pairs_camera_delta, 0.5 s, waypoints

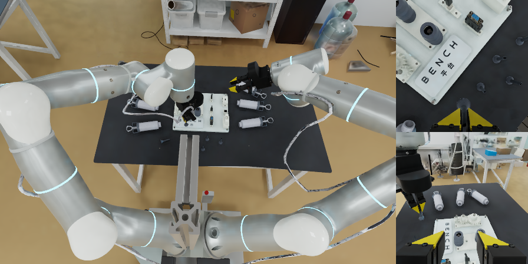R 157 -206 1005, -84 14 52, 16 -85 49, 33. L -57 -57 1049, -2 49 87, 57 72 -39, 5. Camera 1034, 3 -49 -87

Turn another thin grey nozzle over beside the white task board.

R: position x=+15 y=-2 z=+0 rotation rx=-2.7 ry=+12.0 rz=+0.2 grip=+1 | L: position x=-28 y=+43 z=+37 rotation rx=+0.0 ry=+4.2 rz=+7.6 grip=-5
